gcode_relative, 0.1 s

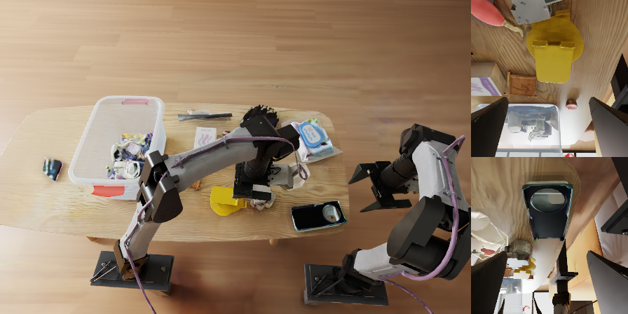R 211 -334 146, -5 18 -98, -98 -21 1, 87. L 227 16 153, 4 7 -100, -100 4 -4, 87. Camera -137 3 865, 54 3 -84, 6 -100 0

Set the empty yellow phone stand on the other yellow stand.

M2
